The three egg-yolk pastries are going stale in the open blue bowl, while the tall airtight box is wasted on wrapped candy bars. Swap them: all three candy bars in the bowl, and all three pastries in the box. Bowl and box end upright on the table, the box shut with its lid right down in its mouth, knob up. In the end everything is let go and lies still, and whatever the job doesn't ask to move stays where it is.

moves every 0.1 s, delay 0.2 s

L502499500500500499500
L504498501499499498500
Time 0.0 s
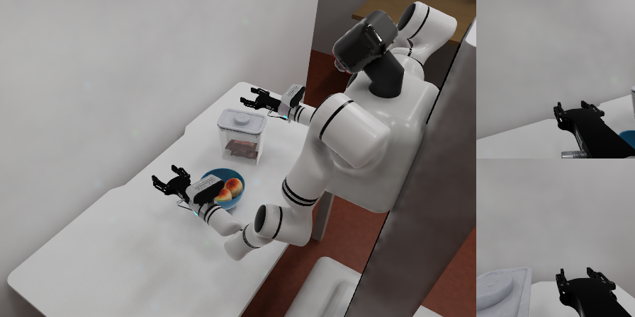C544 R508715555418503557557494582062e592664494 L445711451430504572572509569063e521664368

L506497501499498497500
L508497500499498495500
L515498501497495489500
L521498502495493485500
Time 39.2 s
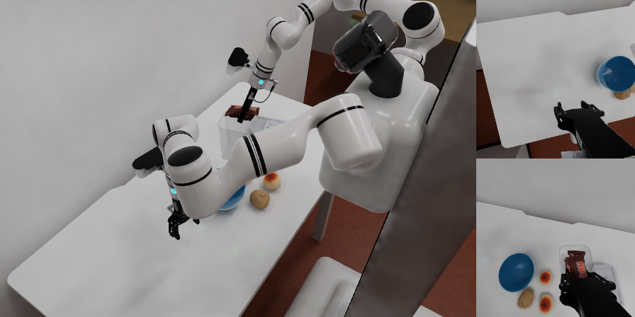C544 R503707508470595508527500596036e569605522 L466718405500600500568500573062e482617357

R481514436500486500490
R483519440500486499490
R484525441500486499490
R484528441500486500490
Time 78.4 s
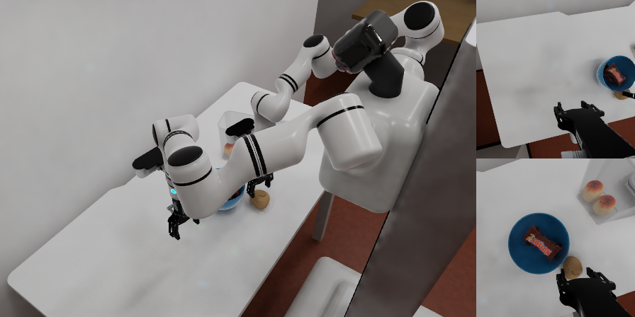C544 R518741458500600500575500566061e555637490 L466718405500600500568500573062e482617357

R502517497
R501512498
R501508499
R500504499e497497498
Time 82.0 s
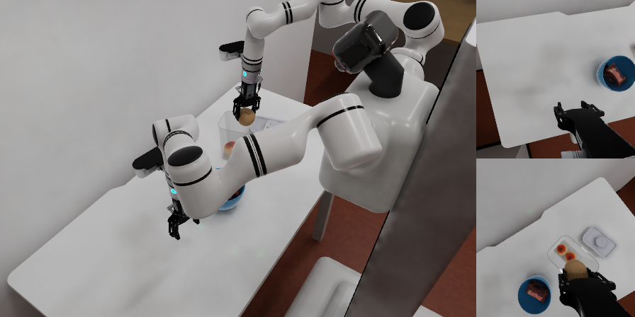C544 R506706512492600503588505546051e564612517 L466718405500600500568500573062e482617357

R501503502
R501502499
hold
hold
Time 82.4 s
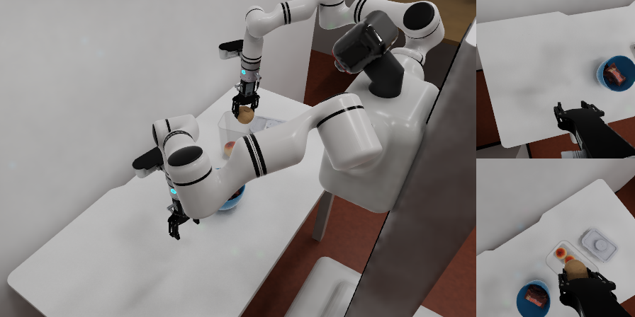C544 R506707514492600503589505546051e564614517 L466718405500600500568500573062e482617357

hold
R501506500
R500512500
R500520500500501501500
R501527500
R501532500
R499534500
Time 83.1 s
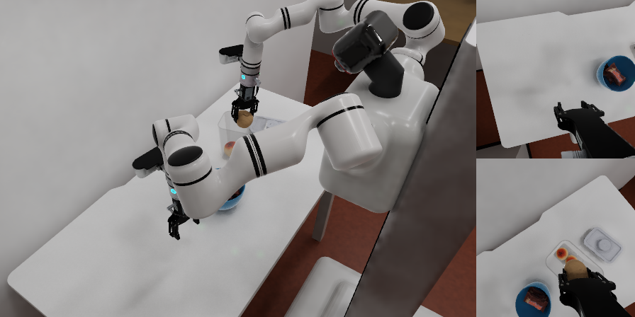C544 R505713514491600503589507545051e563617516 L466718405500600500568500573062e482617357

R498535500
R498535500
R499531499
R499528499
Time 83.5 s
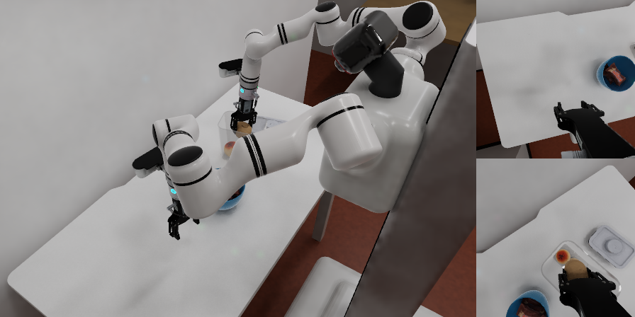C544 R504727514491600503589507545051e562625511 L466718405500600500568500573062e482617357

R500521499
R499515498
R498509498
R498506499
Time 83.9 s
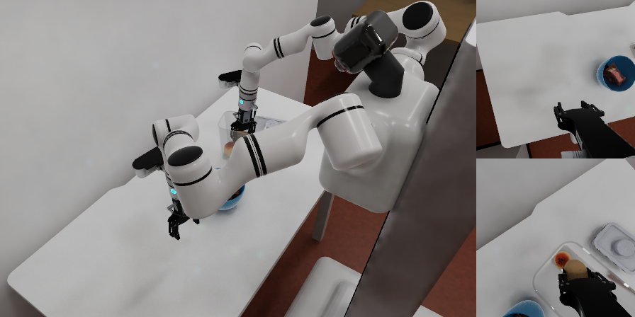C544 R504736515491600503589506545051e559631505 L466718405500600500568500573062e482617357

R498503498
R498501498
R499499499
Re503501504
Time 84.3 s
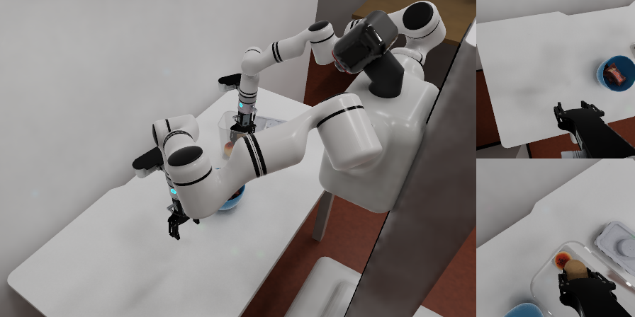C544 R504738515492600503589506545051e558632502 L466718405500600500568500573062e482617357

hold
R502501501
hold
R500500500501500500514
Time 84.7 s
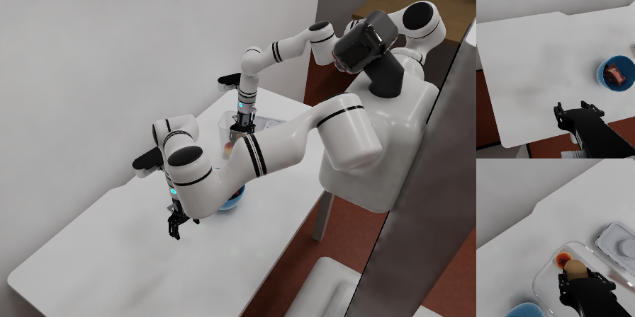C544 R503737514491600503589507545051e558632502 L466718405500600500568500573062e482617357

R500500501501500500511
R500497501500499500508
R500495501
R501488501
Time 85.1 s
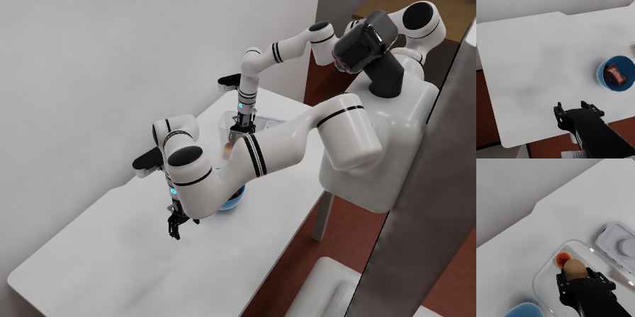C544 R504737514491600503589506546061e559632503 L466718405500600500568500573062e482617357

R502482501
R505465503
R506451503
R505447506
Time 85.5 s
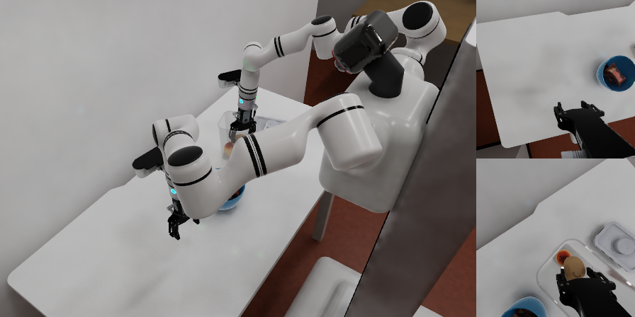C544 R505729513492600502589507545061e561627509 L466718405500600500568500573062e482617357

R504449506502499501500
R508463511502495501500
R513476518501492501500
R529488533501486500500
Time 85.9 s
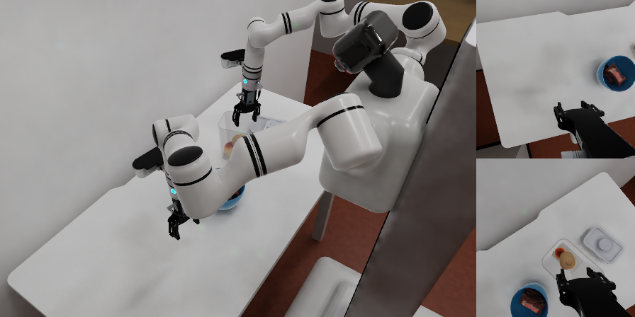C544 R507711514491600503587506549061e568618519 L466718405500600500568500573062e482617357

R541492544502479499500
R545505550503475498500
R543516549503473499500e540510517
R536533540502474499500e530522508
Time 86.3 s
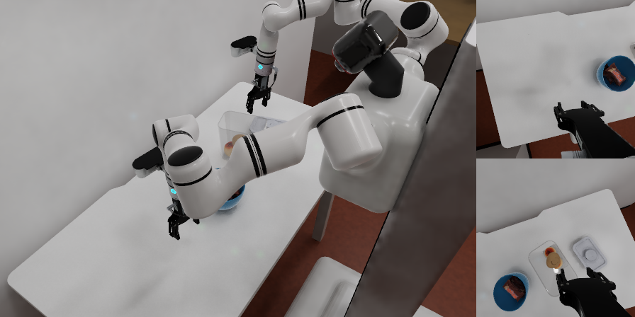C544 R521709530492600502567504574061e579616527 L466718405500600500568500573062e482617357

R532545534502476498500
R518546519501482498500
R509543509500488499500
R500531501500493500500
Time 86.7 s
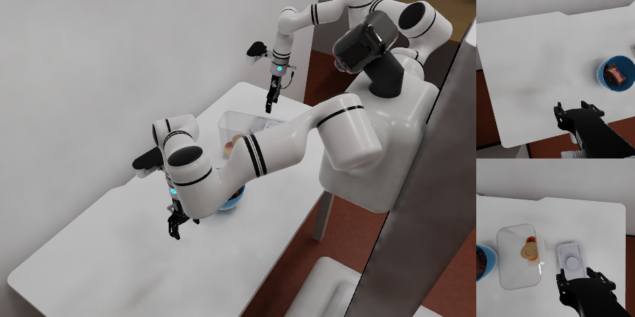C544 R533724544493600503536500593061e587622529 L466718405500600500568500573062e482617357

R500521498500497500500
R498510499
R500504500
hold
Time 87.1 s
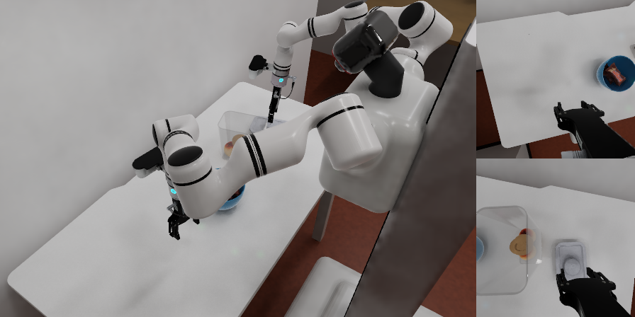C544 R533733544493600502529501596061e586628527 L466718405500600500568500573062e482617357

hold
hold
R500506500
R500511500
R500517500
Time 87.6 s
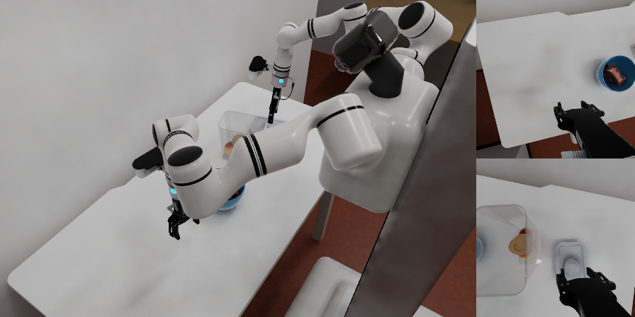C544 R533733544492600502529500596061e585630526 L466718405500600500568500573062e482617357

R499520500500501499500
R498518498
R496513497
R496508498
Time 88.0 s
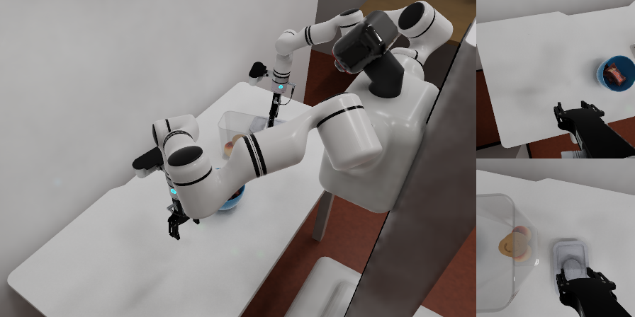C544 R534741545494600502530500595061e583633523 L466718405500600500568500573062e482617357

R497505499
R496502499
R497500499
R497499499
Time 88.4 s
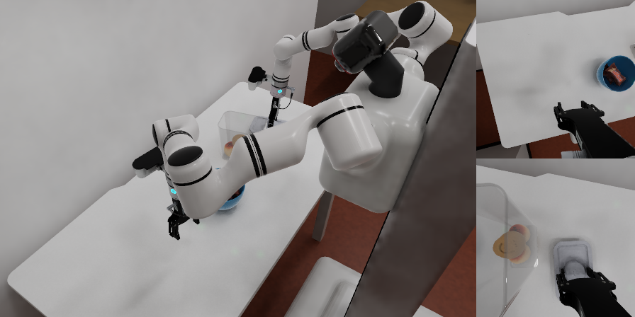C544 R534744545494600502530500595061e581635521 L466718405500600500568500573062e482617357

R497499499
R497499500
R498499500
R498499500
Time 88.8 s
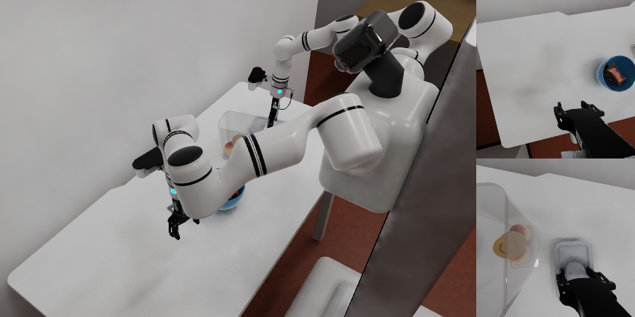C544 R533744545494600502530500595061e580635521 L466718405500600500568500573062e482617357

hold
hold
hold
R500499500500500500460
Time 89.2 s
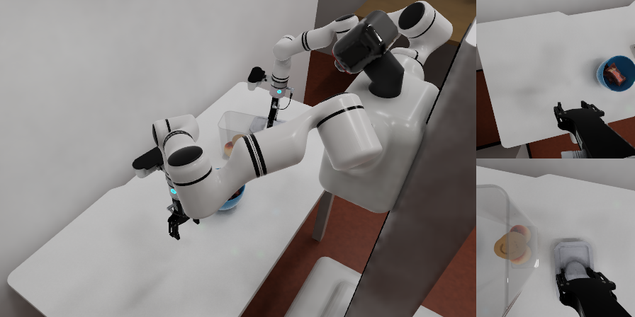C544 R533743545494600502530500595061e580635521 L466718405500600500568500573062e482617357

R500499500500500500460
R500497500500500500460
R500496500500500500460
R501489501500500500460
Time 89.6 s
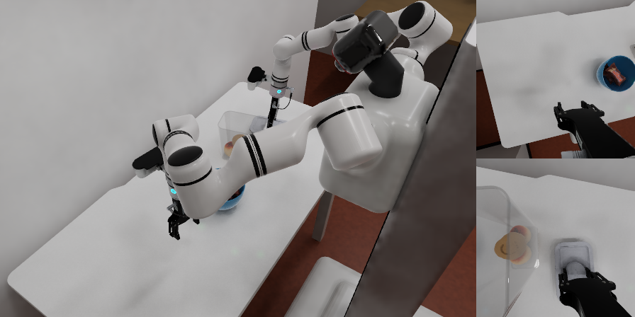C544 R532743544493600502530500595050e581635522 L466718405500600500568500573062e482617357

R502483501
R503472502
R503464502
R499450500
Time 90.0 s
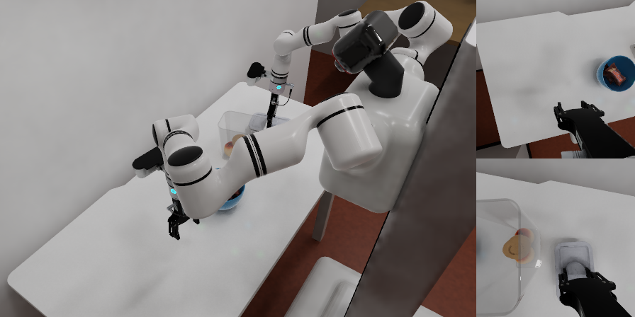C544 R532736544493600501531501595050e583630525 L466718405500600500568500573062e482617357

R495439497
R486436490
R483439486
R474452475
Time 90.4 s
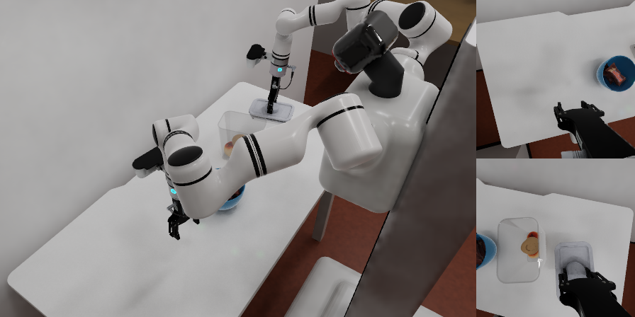C544 R530714541494600502531501595050e585619529 L466718405500600500568500573062e482617357

R468463470
R462481459e466498483
R457493453e459506476
R463505457
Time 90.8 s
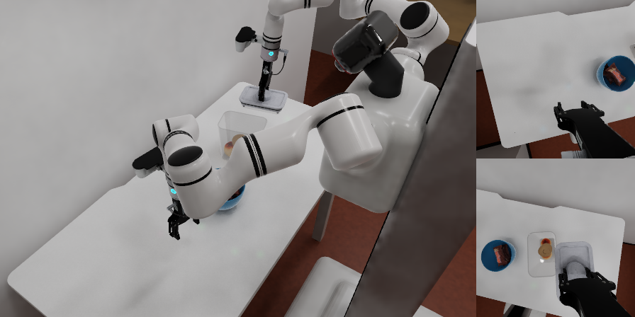C544 R518699530493600502532500595050e577612526 L466718405500600500568500573062e482617357

R469509464
R480509477
R487507484
R495504494
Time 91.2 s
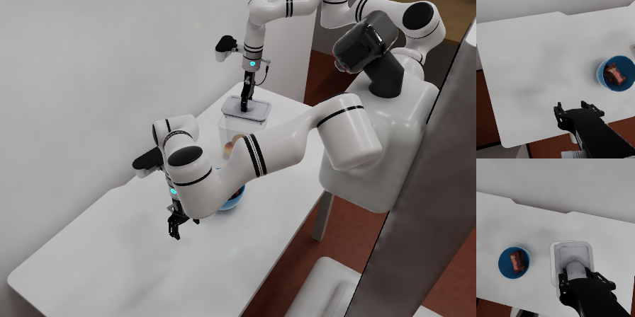C544 R506702516493600501530501595050e566614518 L466718405500600500568500573062e482617357

R499501498
hold
hold
R500503500501501500490
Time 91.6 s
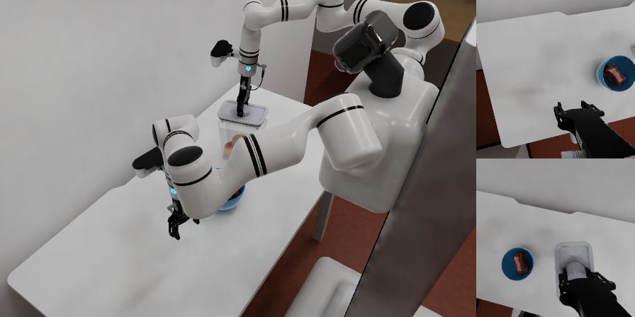C544 R504702514493600502530501595050e563615516 L466718405500600500568500573062e482617357

R500506500
R500508500
R502509500
R502509501
R502506500
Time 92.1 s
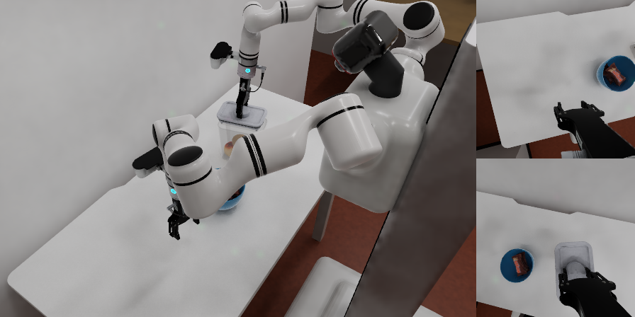C544 R504705514493600503531500595050e563616516 L466718405500600500568500573062e482617357

R501506500
R501508501
R501509501
R502509501
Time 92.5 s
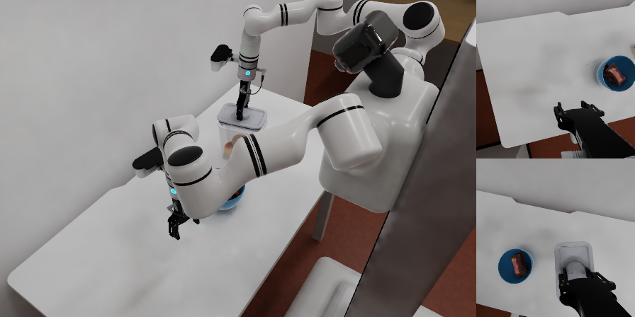C544 R504707514493600503531500595050e563617515 L466718405500600500568500573062e482617357

R502509500
R502510500
R501509500
R502509501
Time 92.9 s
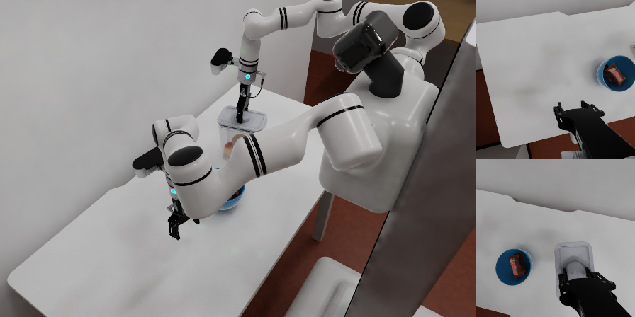C544 R504710514493600503531500595050e563619515 L466718405500600500568500573062e482617357

R501509501
R501509500
R501507500
R500500500
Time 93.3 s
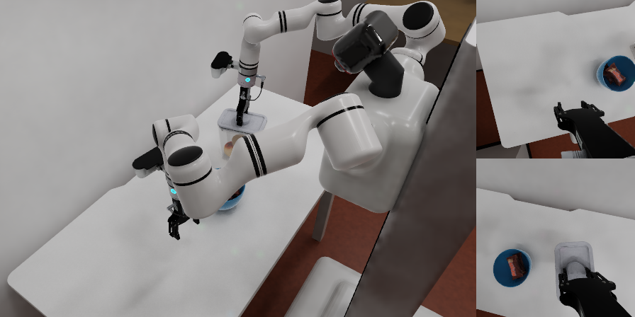C544 R504713514493600502531500595050e562620514 L466718405500600500568500573062e482617357

R500500500
hold
hold
hold
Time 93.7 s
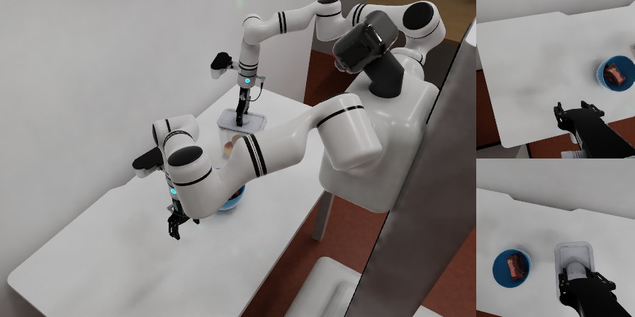C544 R504713514493600502531500595050e562620514 L466718405500600500568500573062e482617357

R501501500500500500514
R501501500500500500513
R500499500500500500512
R501497500
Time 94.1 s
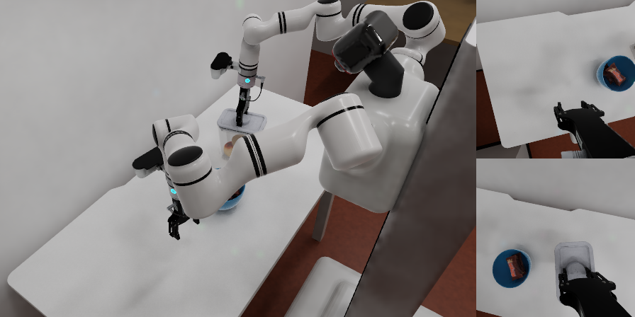C544 R504713514493600503531500595059e562620514 L466718405500600500568500573062e482617357

R501490500
R500485500
R499481500
R500480499
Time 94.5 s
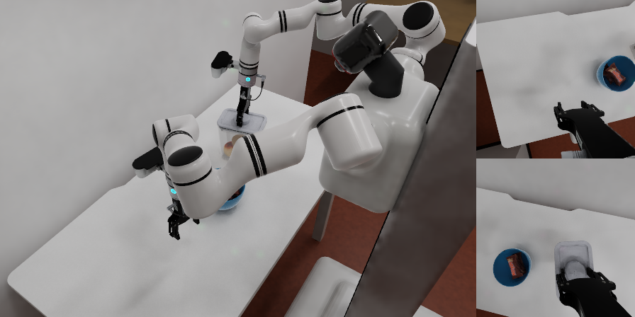C544 R504710514493600503531500595061e563619515 L466718405500600500568500573062e482617357

R506477498
R511474496
R515474497
R517476497
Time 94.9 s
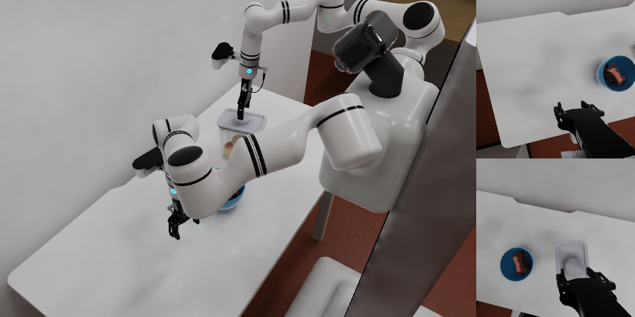C544 R506701513493600502531500595061e565614518 L466718405500600500568500573062e482617357

R512484499
R506491501
R503496501
R502498499
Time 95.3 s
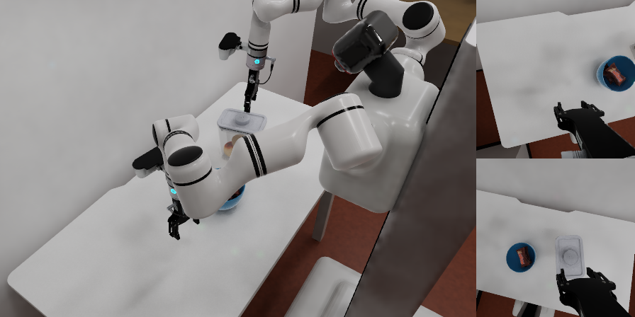C544 R511695512493600503531500595061e568610521 L466718405500600500568500573062e482617357

hold
hold
hold
hold
